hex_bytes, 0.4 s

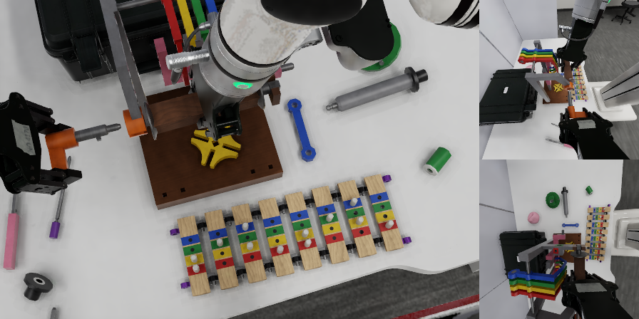R -35 585 267, -23 96 16, 27 22 -94, 26. L -174 586 217, 47 87 14, 27 1 -96, 43. Camera 822, 0 94 34, 100 0 0

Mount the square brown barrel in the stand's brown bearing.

83D7FB7F9800800800CA880080080080080080089D
